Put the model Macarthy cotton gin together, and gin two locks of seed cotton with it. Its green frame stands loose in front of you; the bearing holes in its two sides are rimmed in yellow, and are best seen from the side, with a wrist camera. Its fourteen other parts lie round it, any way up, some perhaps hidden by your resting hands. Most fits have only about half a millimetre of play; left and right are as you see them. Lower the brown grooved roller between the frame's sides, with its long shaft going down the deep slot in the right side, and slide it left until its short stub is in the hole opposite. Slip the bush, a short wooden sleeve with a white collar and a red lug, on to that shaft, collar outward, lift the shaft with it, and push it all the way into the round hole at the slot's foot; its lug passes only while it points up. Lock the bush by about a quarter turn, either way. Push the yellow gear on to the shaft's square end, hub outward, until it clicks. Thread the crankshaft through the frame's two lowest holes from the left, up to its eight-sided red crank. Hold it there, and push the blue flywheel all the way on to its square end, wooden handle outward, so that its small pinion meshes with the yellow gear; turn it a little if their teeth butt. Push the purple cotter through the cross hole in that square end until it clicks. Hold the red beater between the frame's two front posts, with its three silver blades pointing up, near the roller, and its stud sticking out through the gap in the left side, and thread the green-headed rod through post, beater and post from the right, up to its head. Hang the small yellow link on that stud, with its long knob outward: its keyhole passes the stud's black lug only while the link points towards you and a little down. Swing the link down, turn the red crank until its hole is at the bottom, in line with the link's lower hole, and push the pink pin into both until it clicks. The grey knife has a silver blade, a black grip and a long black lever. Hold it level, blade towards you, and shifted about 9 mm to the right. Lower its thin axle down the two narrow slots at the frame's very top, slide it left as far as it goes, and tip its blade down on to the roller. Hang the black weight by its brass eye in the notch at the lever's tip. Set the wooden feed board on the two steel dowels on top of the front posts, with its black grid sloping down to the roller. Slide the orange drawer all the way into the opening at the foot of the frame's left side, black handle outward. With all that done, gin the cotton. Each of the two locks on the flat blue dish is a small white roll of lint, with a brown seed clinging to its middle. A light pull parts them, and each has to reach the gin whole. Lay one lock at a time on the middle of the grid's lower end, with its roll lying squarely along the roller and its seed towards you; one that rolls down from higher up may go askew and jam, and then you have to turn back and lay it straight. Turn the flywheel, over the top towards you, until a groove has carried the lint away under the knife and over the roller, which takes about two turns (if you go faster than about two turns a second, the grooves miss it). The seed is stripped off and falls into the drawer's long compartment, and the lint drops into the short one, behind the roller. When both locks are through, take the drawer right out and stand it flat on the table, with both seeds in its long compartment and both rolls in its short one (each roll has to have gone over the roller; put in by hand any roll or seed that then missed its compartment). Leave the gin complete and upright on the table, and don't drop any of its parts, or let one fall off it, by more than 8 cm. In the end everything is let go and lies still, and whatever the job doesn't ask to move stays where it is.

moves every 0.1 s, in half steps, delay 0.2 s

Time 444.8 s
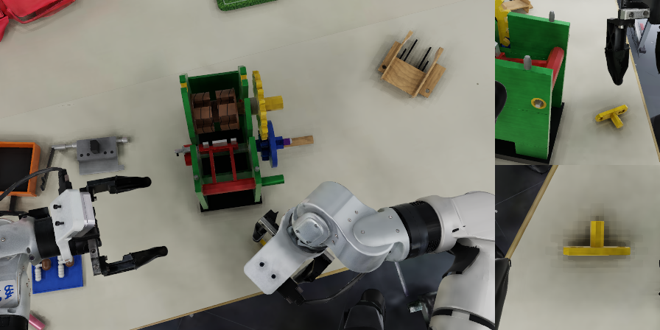C576 R507691266476595479428497570072e561652275 L467665278594520529531491405081e436644221

R506506502499504496500 L468472516520460481500
L471472521521458483500
R496500507 L472470525520460487500
R496498507 L475470522518466488500
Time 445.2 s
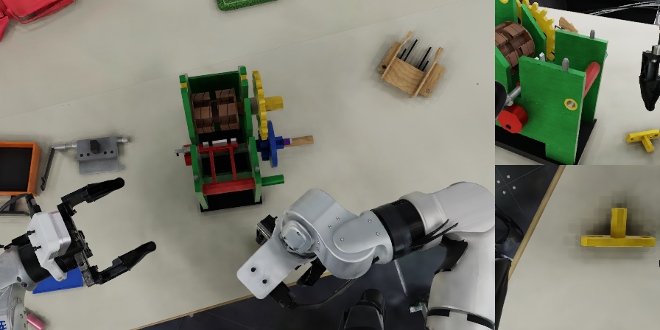C576 R509693266485597481429503571072e557648276 L460664280584505554554496416081e435644215

R496498505 L478472519515472490500
R497498503 L486480513510482493500
L487484511508484494500
L487486511508484494500
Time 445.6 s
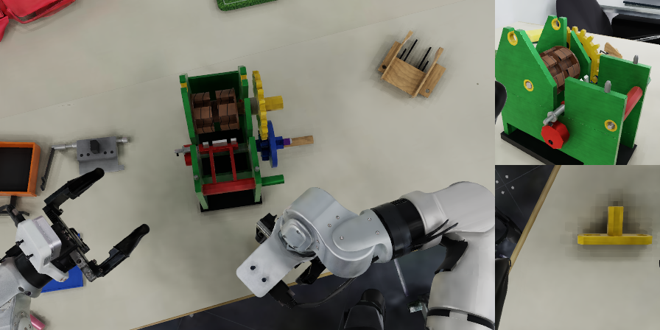C576 R509693267485597481430503571072e557648276 L457661283574497567567500426081e435644212

Re498488501 L485486510509482492500
Re498488501 L485484510509480492500
R503502497 L485484510509480492500
L488488507505486495500
